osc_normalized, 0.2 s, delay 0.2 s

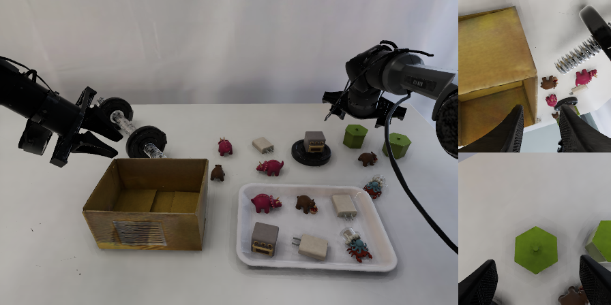R 606 -315 94, 56 -32 -77, -50 -87 0, 70. L 453 207 132, 20 -65 -74, 96 -3 28, 31. Camera -8 -16 457, 80 1 -60, 0 -100 -1

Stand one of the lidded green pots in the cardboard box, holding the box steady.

[0.000, 0.000, 0.000, 0.000, 0.000, 0.000, -0.39, -0.002, 0.000, -0.002, 0.000, 0.000, 0.000, 0.39]
